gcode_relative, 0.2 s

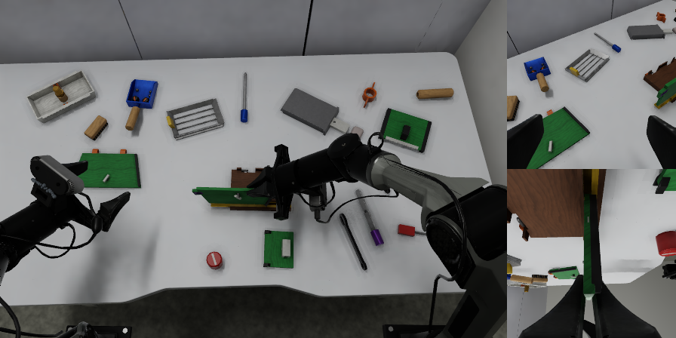R 295 3 91, 2 71 -70, -100 3 1, 6. L 286 282 160, 68 -50 -53, -59 -81 0, 99. Camera 9 2 853, 40 0 -92, -1 -100 -1

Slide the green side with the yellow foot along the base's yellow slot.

T1 G91 G1 X-0.6 Y-13.0 Z-0.1 A0.3 B-0.5 C0.4 S0.0
T2 G91 G1 X0.0 Y0.0 Z0.0 A0.0 B0.0 C0.0 S99.7
